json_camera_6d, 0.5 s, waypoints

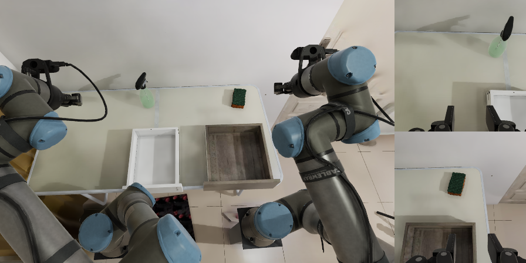R 293 -135 743, -4 -3 100, 100 -3 4, 39. L -418 -95 741, -2 -1 100, 100 -8 2, 39. Camera 1028, -1 -48 -88
{"right": {"position": [0.293, -0.135, 0.743], "rotation": [-0.030, -0.999, -0.032, 0.999, -0.031, 0.038], "gripper": 0.039}, "left": {"position": [-0.418, -0.095, 0.741], "rotation": [-0.076, -0.997, -0.008, 0.997, -0.077, 0.024], "gripper": 0.039}}

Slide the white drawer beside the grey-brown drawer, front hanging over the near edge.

{"right": {"position": [0.293, -0.135, 0.743], "rotation": [-0.029, -0.999, -0.032, 0.999, -0.030, 0.037], "gripper": 0.039}, "left": {"position": [-0.420, -0.093, 0.731], "rotation": [-0.024, -1.000, -0.016, 0.999, -0.024, 0.035], "gripper": 0.040}}
